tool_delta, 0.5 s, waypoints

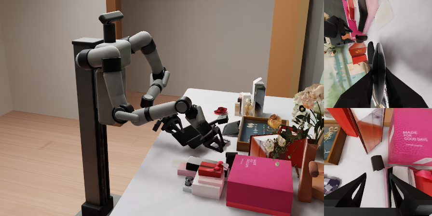R 253 711 1463, 68 71 -18, -26 -1 -97, 59. L 92 744 1681, 65 51 -57, -39 86 33, 24. Base. Camera 818, 0 34 94, 100 0 0

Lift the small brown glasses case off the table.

R499500499500501500501 L511531499501505504494 B500500500
